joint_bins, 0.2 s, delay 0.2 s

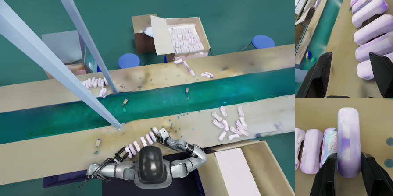R joints -31 -60 31 -42 93 44 -34, 219 -64 68, 48 47 -74, 53 -83 -19, 27. L joints -43 104 -122 -17 23 -31 68, 116 186 74, 71 -62 -33, -61 -31 -73, 50. Camera 76 15 1117, 40 0 -92, -4 -100 -2

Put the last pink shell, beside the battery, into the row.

132 138 127 127 123 135 116 50 126 134 128 142 102 93 91 157
